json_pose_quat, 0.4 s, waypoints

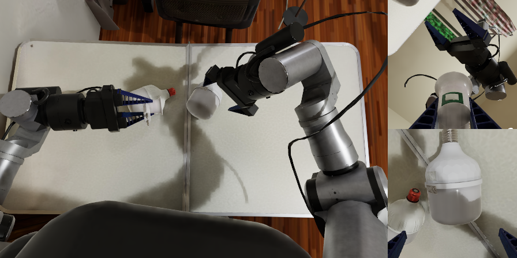R 408 -67 156, 9 40 -91, -46 -79 -40, 102. L 327 105 247, 26 -96 -13, 69 9 71, 33. Camera 168 -27 858, 19 3 -98, 13 -99 0
{"right": {"position": [0.408, -0.067, 0.156], "rotation": [0.210, -0.947, 0.243, 0.005], "gripper": 0.102}, "left": {"position": [0.327, 0.105, 0.247], "rotation": [0.640, 0.653, 0.370, -0.165], "gripper": 0.033}}

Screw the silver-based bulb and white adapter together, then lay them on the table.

{"right": {"position": [0.412, -0.068, 0.152], "rotation": [0.204, -0.949, 0.241, 0.000], "gripper": 0.103}, "left": {"position": [0.333, 0.106, 0.253], "rotation": [0.605, 0.632, 0.425, -0.232], "gripper": 0.000}}
